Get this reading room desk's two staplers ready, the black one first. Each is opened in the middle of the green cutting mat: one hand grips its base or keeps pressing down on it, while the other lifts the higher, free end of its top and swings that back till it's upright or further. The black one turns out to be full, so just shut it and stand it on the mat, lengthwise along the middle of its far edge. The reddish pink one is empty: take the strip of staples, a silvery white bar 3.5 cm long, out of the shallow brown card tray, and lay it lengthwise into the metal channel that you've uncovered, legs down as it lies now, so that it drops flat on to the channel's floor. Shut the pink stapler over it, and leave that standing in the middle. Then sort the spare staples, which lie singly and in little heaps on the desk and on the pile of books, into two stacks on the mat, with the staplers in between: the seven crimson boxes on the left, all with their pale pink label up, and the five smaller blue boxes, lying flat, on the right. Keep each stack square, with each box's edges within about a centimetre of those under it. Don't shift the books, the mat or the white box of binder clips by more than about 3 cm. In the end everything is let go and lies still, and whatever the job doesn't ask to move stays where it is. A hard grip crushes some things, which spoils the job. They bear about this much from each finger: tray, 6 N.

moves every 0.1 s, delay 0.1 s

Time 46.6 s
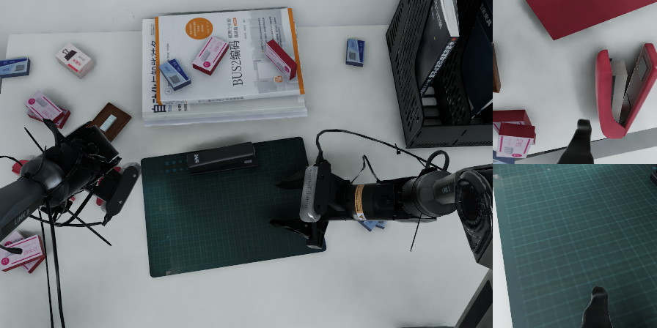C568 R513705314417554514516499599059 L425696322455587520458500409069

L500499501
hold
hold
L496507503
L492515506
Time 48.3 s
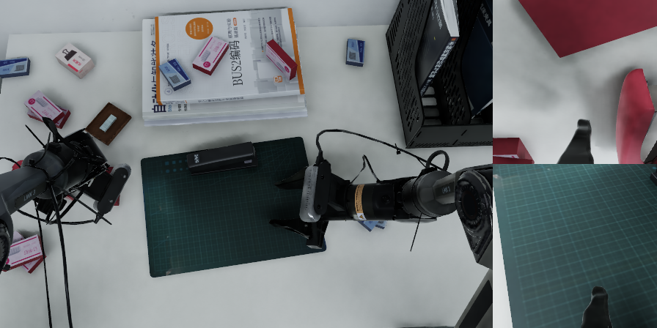C568 R513705314417554514516499599059 L418708327456587522459502409069

L497506500
L498504499
L499503499
L499503499
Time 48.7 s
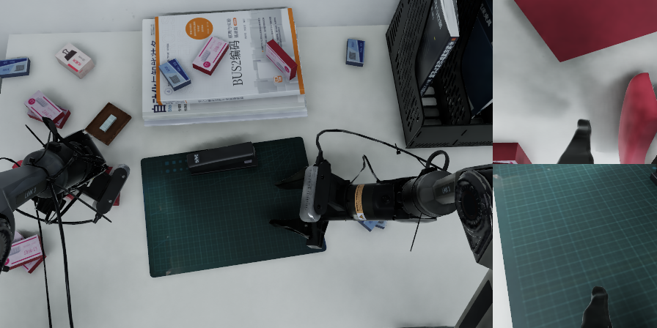C568 R513705314417554514516499599059 L417710327456587522459502409069

L499503499499499500492
L499502499500499500492
L499501499500499500484
L500500500500500500484
L500500500500500500484
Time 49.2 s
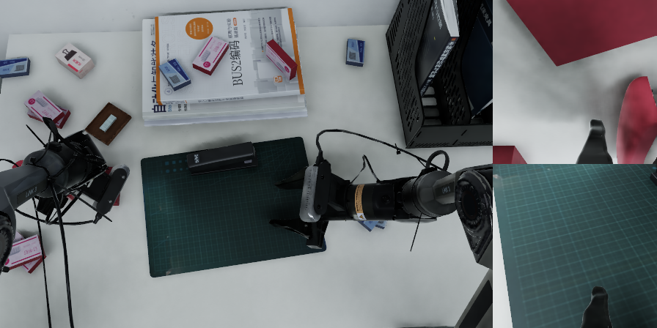C568 R513705314417554514516499599059 L417710327456587522459502409049

L500500500500500500484
L500500500500500500484
L500500500500500500484
L500500500500500500492
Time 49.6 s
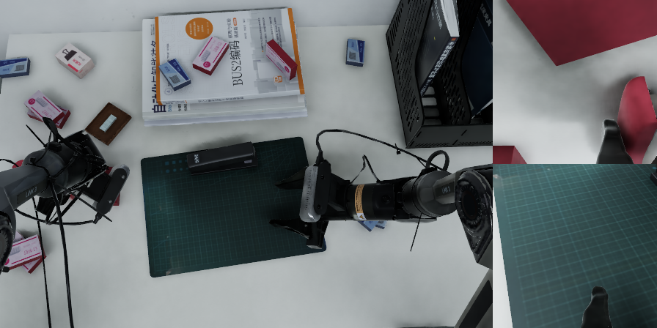C568 R513705314417554514516499599059 L417710327456587522459502409041

L500500500500500500492
L500500500500500500492
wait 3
R499496499506499496500 L500489499
R498492498513497492500 L501478499500499500490
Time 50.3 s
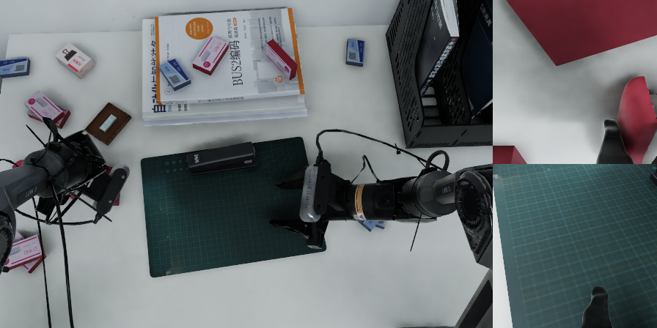C568 R513705314417554514516499599059 L417710327456587522459502409041

R499491497518496488500 L504473497503492496490
R500491498520496487500 L508471497507485492490
R500491498521497487500 L512477497509481489490
R500490499521496487500 L514482497510479488490
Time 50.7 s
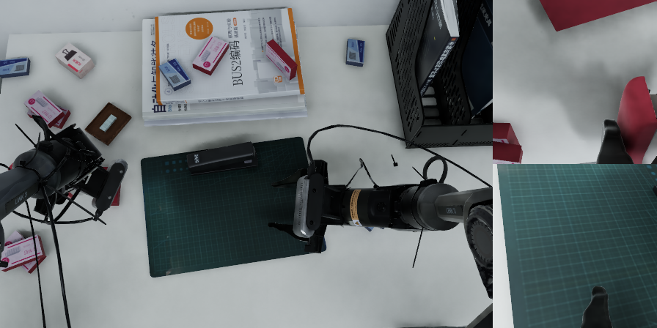C568 R512701312422559521509478597059 L418705325458588520467506406041

R500489499521496487500 L515485497509478487490
R500488498520496486500 L515485498509478487490
R501488498520495486500 L515485498509478487490
R501488498519495486500 L515486498509477487490
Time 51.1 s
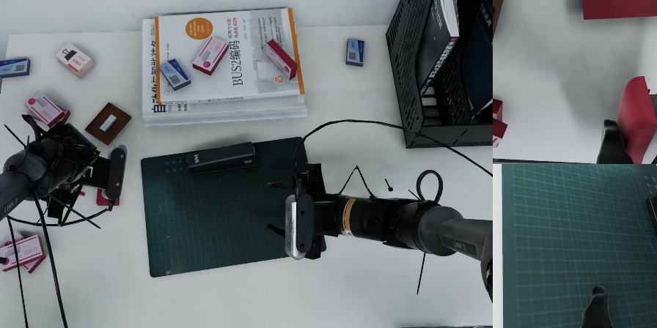C568 R511696311429562532497452588059 L423702323465592518495517402041

R501487497519494486500 L515486498508477487490
R500486497519494486500 L516486498508477486490
R500484497519494485500 L516486499507477486490
R500482497518494485500 L516486499507477486490
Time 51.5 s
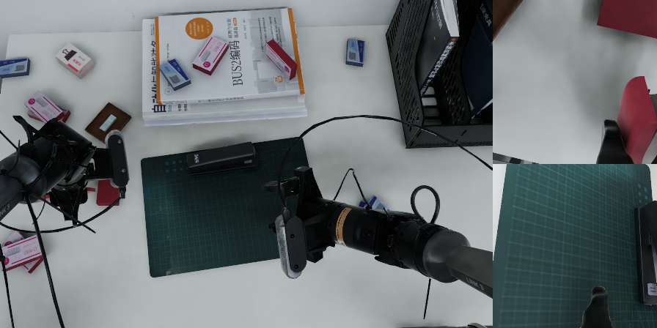C568 R510691309434564539483436575059 L426700322472594517518523404041

R501480497517494484495 L516486499506477486490
R500477498517494484495 L516485498506477486490
R497472497515493484500 L516485498506477486490
R496470494513491483500 L516485499505477486490
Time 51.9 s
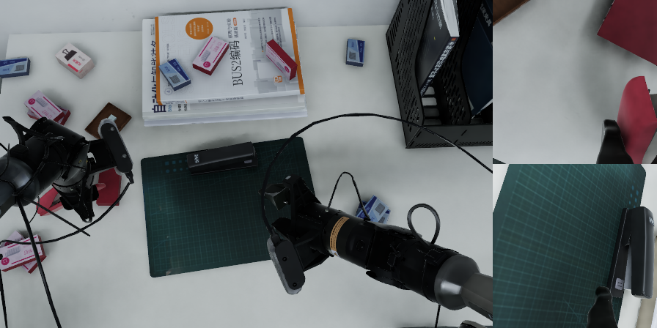C568 R509684307440565547465427558055 L431699320480597516544523413041

R495469491508490484500 L516486498504477486490
R495470489504489484500 L516487498504477486490
R493470486498487486500 L517486499504476486490
R493470485495486487500 L516486499503476486490
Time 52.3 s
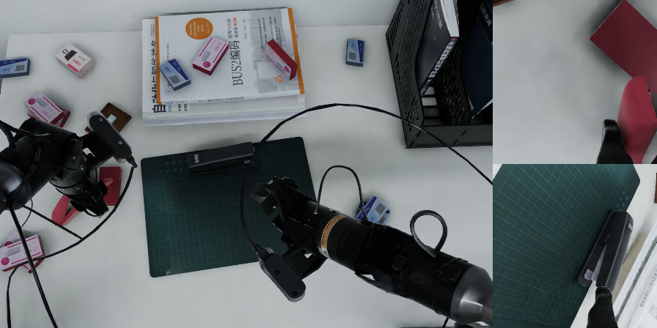C568 R507673304447571546443430544055 L435696318490598515569518430041

R493475486494486491500 L516487498502476486490
R495480487494488494500 L516487497502477486490
R497488491496493497500 L517487497501477486490
R498493496497497498500 L517487496501477486490
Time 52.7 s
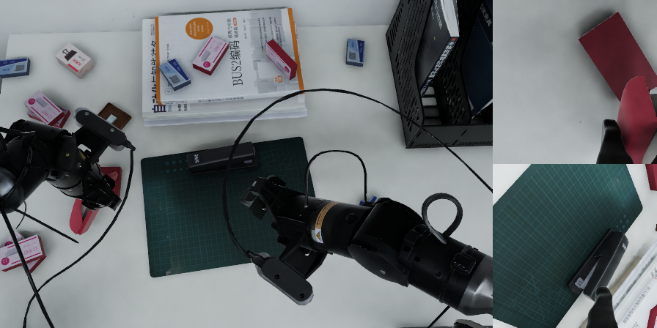C568 R505667300448578536432437538055 L439695317498599514585509448041

R499496499 L516488495499477486490
R499496501 L516489495499477486490
R499497501 L516489495498477486490
R499497501 L517489494498477486490
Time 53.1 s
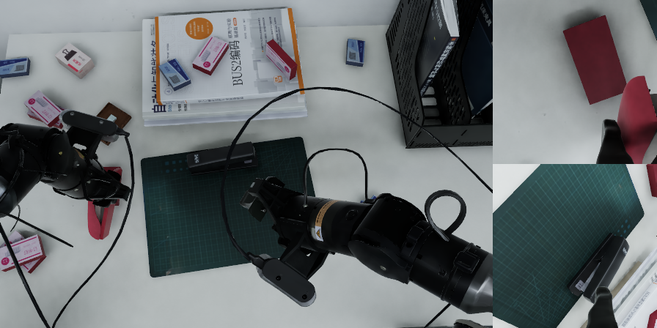C568 R505666299448579534431438538055 L443693315507599513595497470041

L517488494497477486490
L517488495497477486490
L517488495496477486490
L517489495496477486490
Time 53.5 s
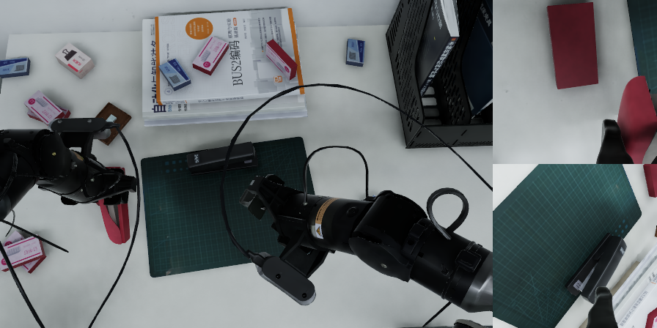C568 R505665299448579534431438538055 L448692313516598512599484495041

L517489495495478486490
L517488495494478486490
L517488496494478486490
L517488495494478486490
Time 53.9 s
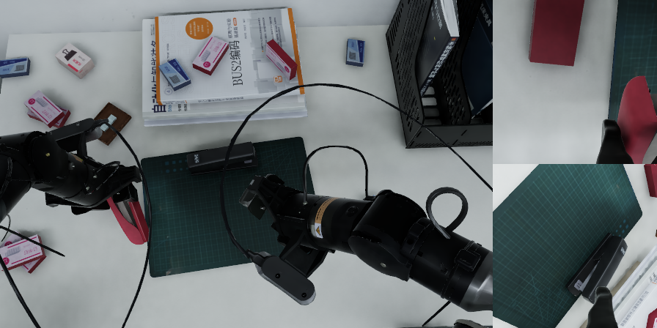C568 R505665299448579534431439538055 L452690311527596511593471524041

L517488495493478486490
L517488495492478486490
L517488495492478486490
L517488495491479486490
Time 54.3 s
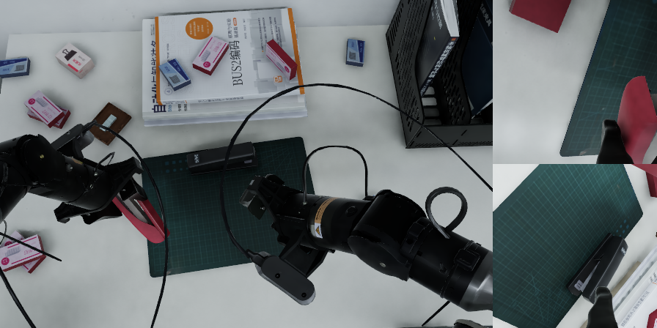C568 R505665299449579533431439538055 L456689310535593510582464545041

L518488495491479486490
L518487495491479486490
L518487495490480486490
L517487496489480487490
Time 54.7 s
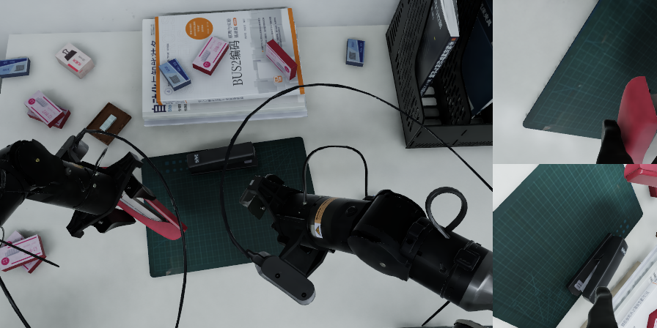C568 R505665299449579533431439538055 L461688307545589509561461569041

L517488495489480487490
L517488495488480487490
L518488495488481487490
L518487495488481486490
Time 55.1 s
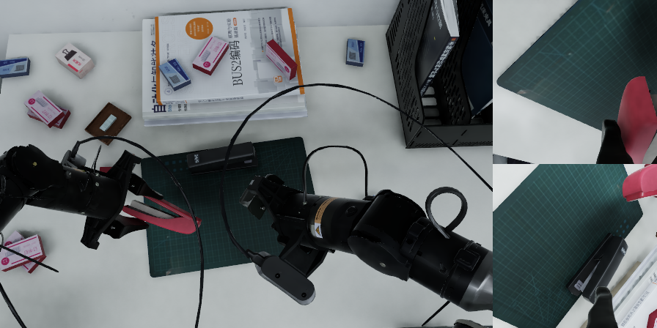C568 R505665299449579533431439538055 L465687306552585509542466584041

L518487494487482486490
L518487494486482487490
L518487495486482487490
L518487495486482487490
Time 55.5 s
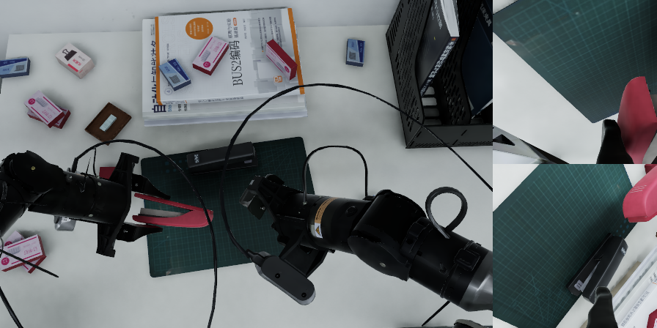C568 R505665299449579533431439538055 L469685304560580508520476595041

L518487494485483487490
L519486494485484487490
L515487495490490490490
L515488495490491491490
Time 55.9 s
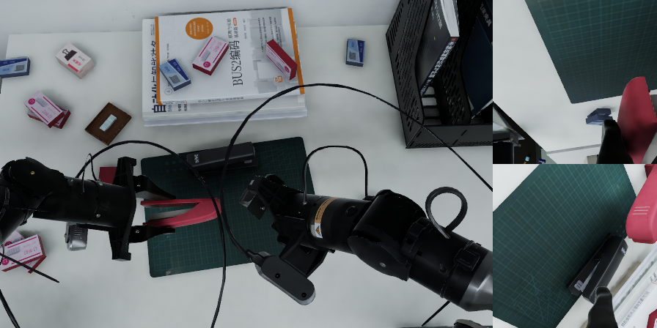C568 R505665299449579533431439538055 L472684303567574508498491600041

L514489495490491491490
L514489495490490491490
L514489494489491491490
L515489495489491491490
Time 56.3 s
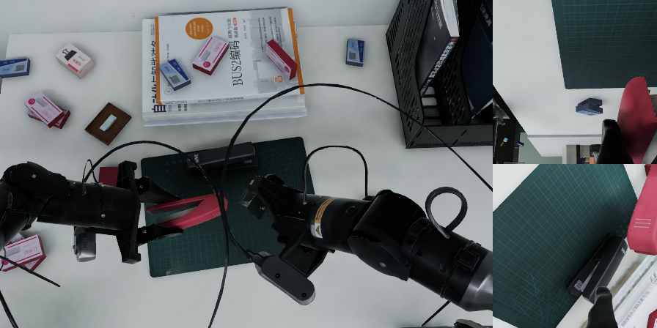C568 R505665299449579533431439538055 L475683302571570508485503599041

L515489495489491490490
L512490495492494492490
L509491496495497494490
L508491498498499496490
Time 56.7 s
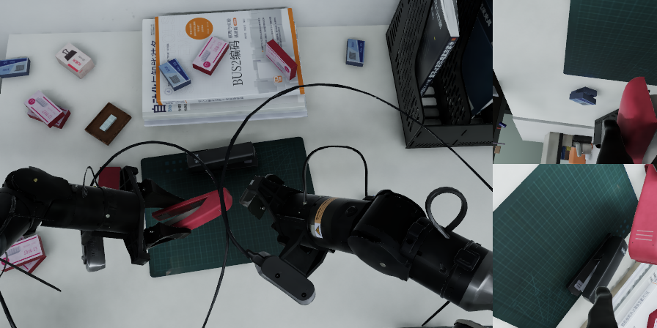C568 R505665299449579533431439538055 L477683301574567508478512597041

L507492498499500496490
L507492498499500496490
L506492498500500496490
L505493499
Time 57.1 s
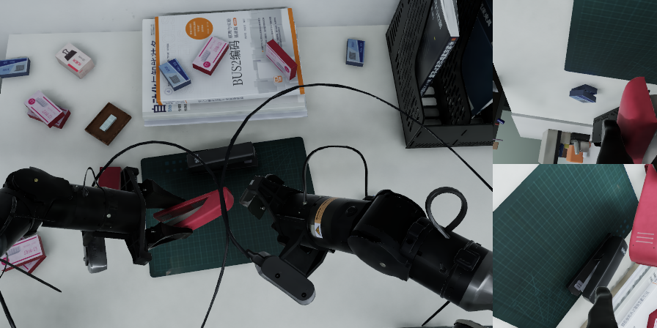C568 R505665299449579533431439538055 L478682301575566508477515596041

L503495499
L502496499
L501497500
hold
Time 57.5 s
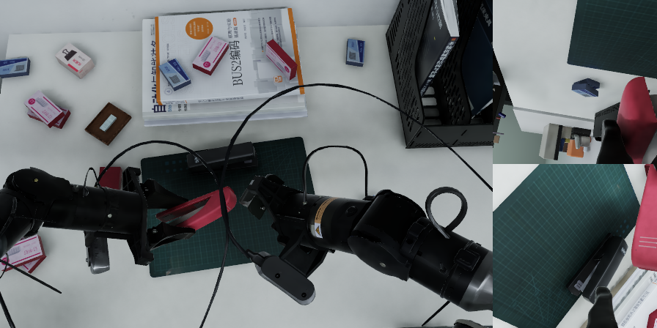C568 R505665299449579533431439538055 L479681301576565508477515596041

hold
hold
L504499498494496497490
L508498496488491495490
L512498494482488493490
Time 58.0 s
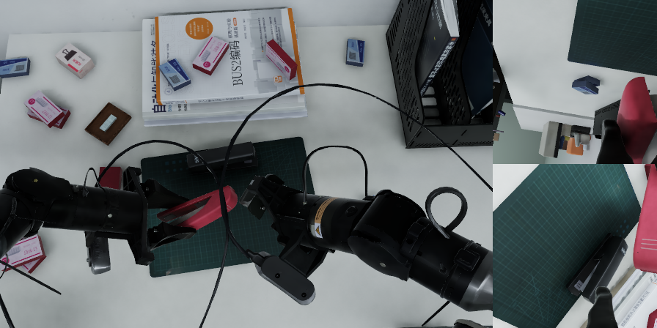C568 R505665299449579533431439538055 L480680300577564508476517596041

L513498494479486492490
L513498494479486492490
L512500493478487492490
L512501493477487492490
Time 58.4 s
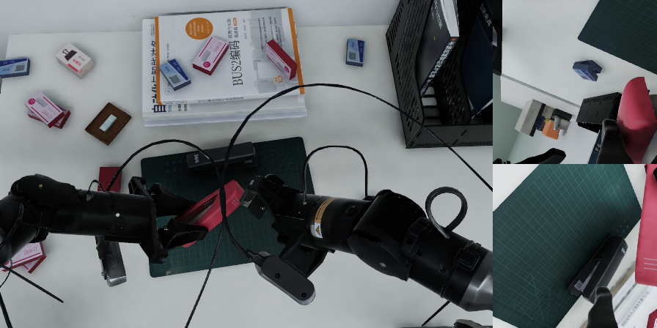C568 R505665299449579533431439538055 L485678299582557508464540584041

L513502493477488492490
L509502495483492495490
L508502496485493496490
L507502495485493496490
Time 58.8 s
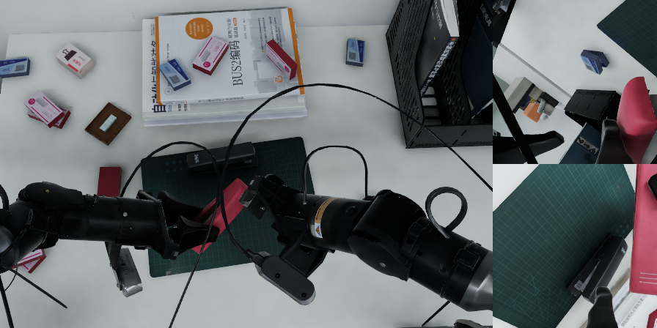C568 R505665299449579533431439538055 L488678297585552507460556572041

L508503495484493496490
L508503494483493496490
L508503495483493496490
L508503494483493496490
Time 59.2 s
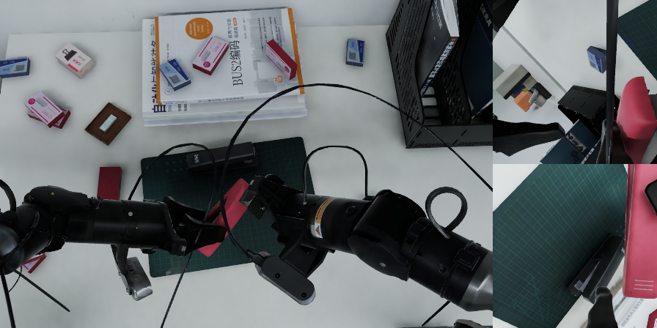C568 R505665299449579533431439538055 L490677296587549507457568560041

L505503496488495497490
L503503497492497498490
L501504498496499499490
L501504498496500500490
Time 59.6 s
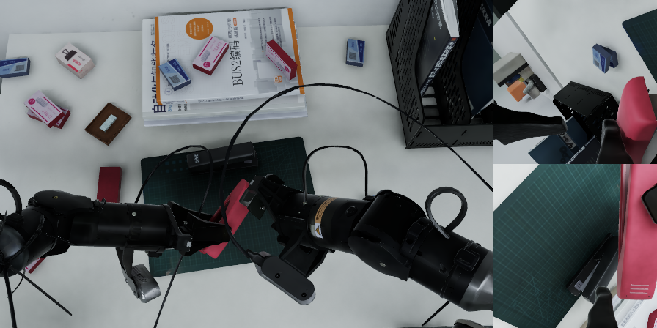C568 R505665299449579533431439538055 L492677296588546507457575551041

L500504497497500500490
L500504497
L500503498
L500502499
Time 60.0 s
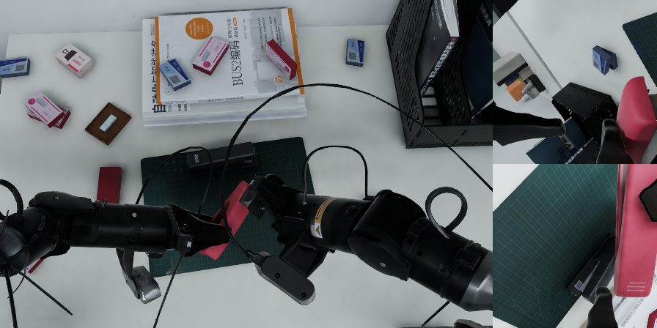C568 R505665299449579533431439538055 L492678295589546507457576549041

hold
hold
hold
R495508503
R490516507
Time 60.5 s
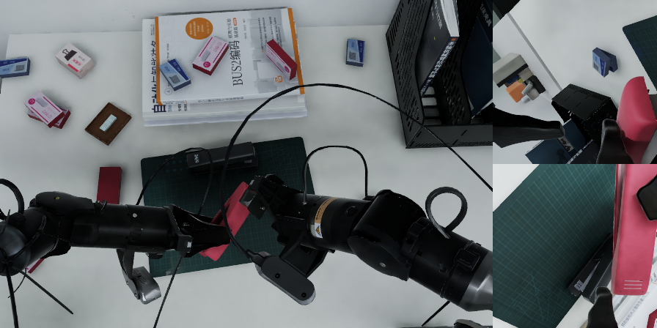C568 R505665299449579533431439538055 L492678295589546506457576549041

R485523510
R484525510500501501500
R488521507
R490517505
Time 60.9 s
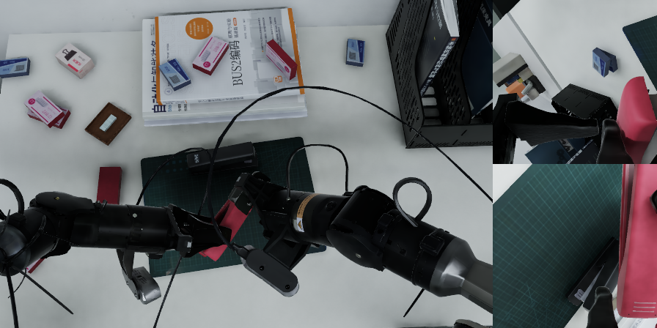C568 R501672303449579534431439539055 L492678295589546506457576549041

R491515504
R492514503
R493512503
R495509501
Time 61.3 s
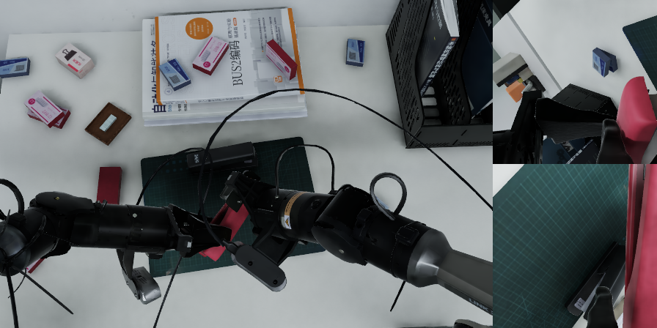C568 R498676305449579534431439540055 L492678295589546506457576549041

R496508501
R496508501
R495509501
R495509501
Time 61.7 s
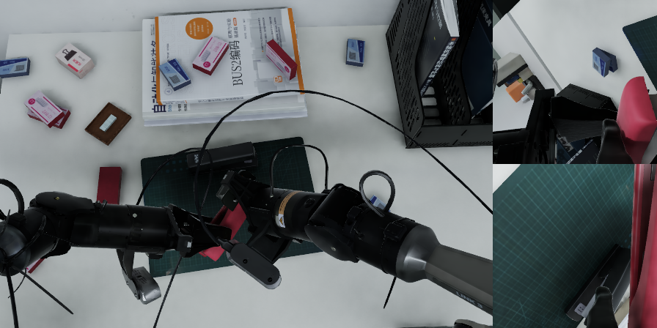C568 R497678306449579534431439540055 L492678295589546506457576549041

R497506500
R498504499
R499502498
R499502498
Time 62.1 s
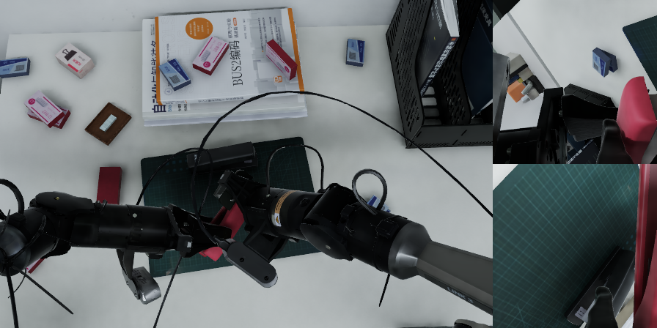C568 R496680307449579534431439540055 L492678295589546506457576549041

R500502498500500501492
R500502498500500501492
R500502497500499500484
R500501498500499500484
R500500499501500500484
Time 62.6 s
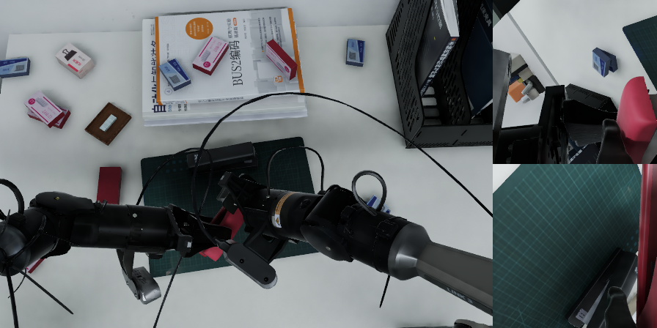C568 R496680306449579534432439540038 L492678295589546506457576549041

R500500500500500500484
R500500500500500500484
R500499500501500500485
R500499500500500500492
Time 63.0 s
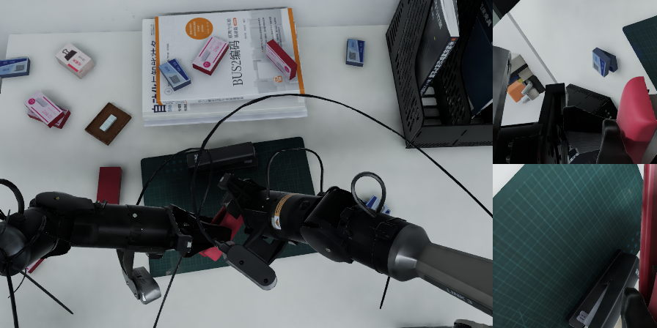C568 R496680306449579534432439540025 L492678295589546506457576549041

R500499501500500500492
R500499500500500500492
R500499500
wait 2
L500500500500500500529
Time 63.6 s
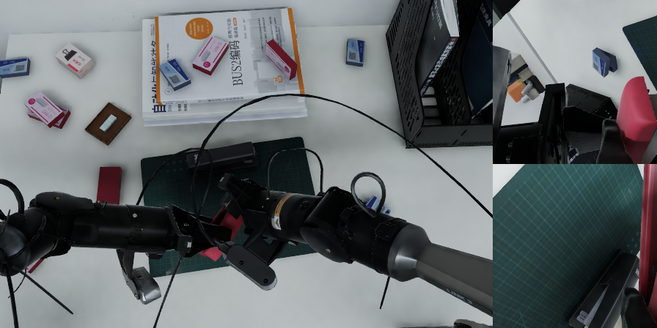C568 R496680306449579534432439540025 L492678295589546506457576549041

L500500500500500500530
L500501500500500501519
hold
hold
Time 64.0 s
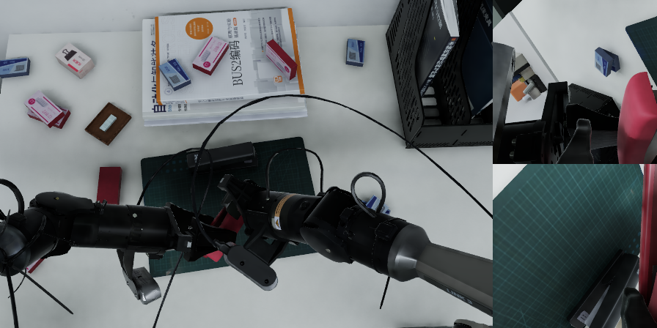C568 R496681306449579533431439540025 L492678295589545506458577548069

hold
hold
hold
hold
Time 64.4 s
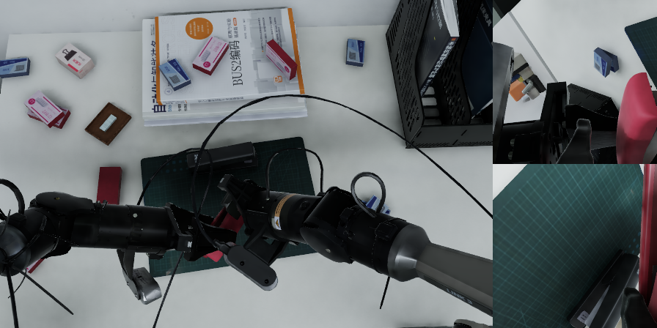C568 R496681306449579533431439540025 L492678295589546506457577548069

hold
hold
L490494500
L481489500
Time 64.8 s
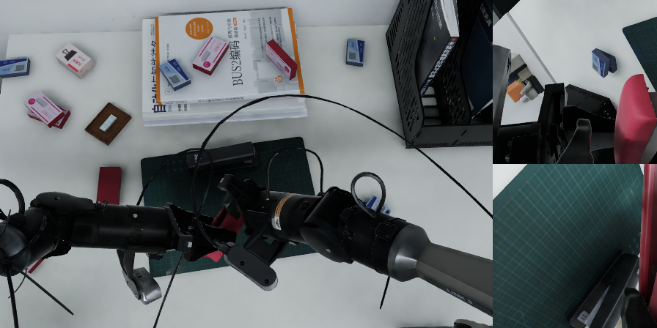C568 R496681306449579533431439540025 L492678295588547506457576548069

L471485499504502502500
L467483496508505503500
R501507504495505498490 L475488495513507506500
R501514508489510496490 L484493495516509509500
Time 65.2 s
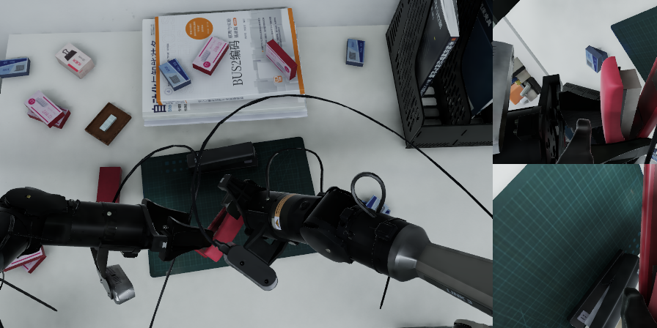C568 R496681306449580533432439541025 L482674295586550507455570555069

R502522510484513494490 L491497497518509510500
R505526511482515493490 L493498500520509511500
R506526510481516493490 L494500501521510511500
R505526510481517493490 L494500502521510511500
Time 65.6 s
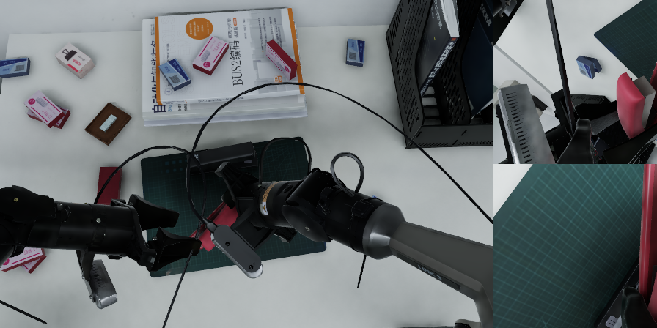C568 R496687309460588526436453561025 L479673293581559508454553571069

R505526510481517493490 L495500502522510511500
R505526509481517493490 L495500502522510511500
R506526508481517493490 L495500503522511511500
R506526508482517493490 L495500504521511511500
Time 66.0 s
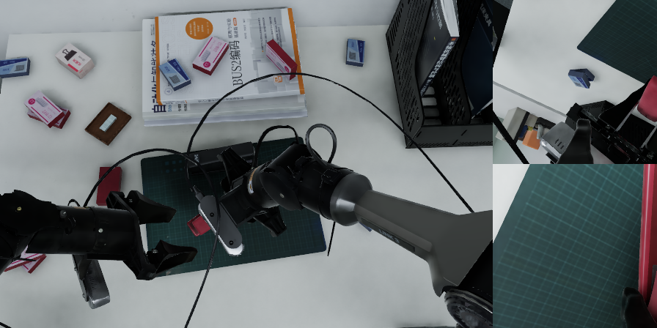C568 R496695313471594514447471580025 L478674293574567513458530586069

R506525508482517493490 L495500504521511511500
R506525508482517493490 L495499504521512511500
R506523507483516493490 L495499504521512511500
R505521505485514494490 L495499505522512511500
